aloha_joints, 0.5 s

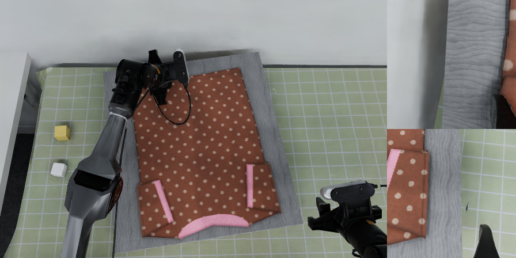R joints 6 53 -39 2 42 -6, 252 -269 216, 59 11 -80, 19 -98 0, 43. L joints -15 150 -151 -8 65 65, 599 114 118, 43 -23 -87, -90 -20 -39, 12. Camera 91 23 1005, 38 1 -93, 3 -100 0
[-0.253, 2.620, -2.641, -0.148, 1.133, 1.138, 0.12, 0.111, 0.932, -0.682, 0.033, 0.730, -0.111, 0.43]

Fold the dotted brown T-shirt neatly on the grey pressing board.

[-0.300, 2.273, -2.169, -0.071, 0.919, 1.110, 0.00, 0.111, 0.932, -0.682, 0.033, 0.730, -0.111, 0.44]
